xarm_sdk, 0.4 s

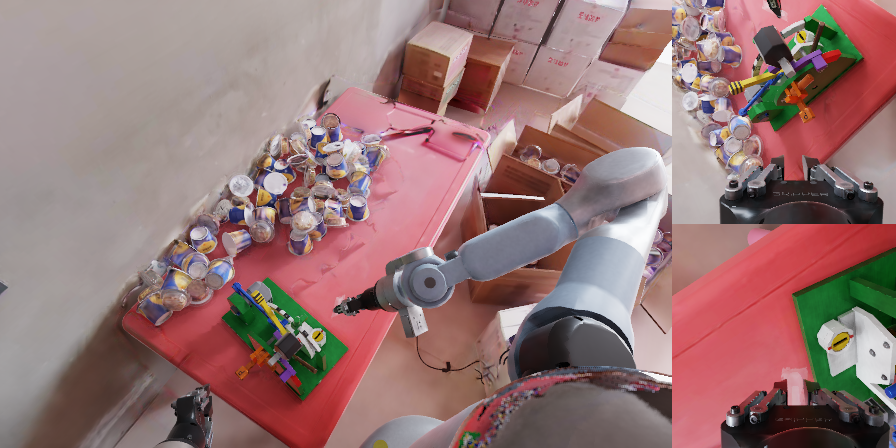R 362 -259 58, 56 15 -82, 36 84 40, 18. L 411 53 238, 46 -45 -77, -54 54 -64, 21. Camera 149 61 906, 34 -50 -80, -82 -57 0
right.set_servo_cartesian([361.8, -259.3, 57.8, 153.9, 24.5, 145.4])
right.set_gripper_position(147)
left.set_servo_cartesian([410.7, 53.1, 238.2, -140.0, 0.0, -134.8])
left.set_gripper_position(170)

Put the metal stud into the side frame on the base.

right.set_servo_cartesian([386.4, -285.3, 52.4, 149.0, -0.3, 122.9])
right.set_gripper_position(0)
left.set_servo_cartesian([410.7, 53.0, 238.2, -139.9, 0.0, -134.8])
left.set_gripper_position(175)
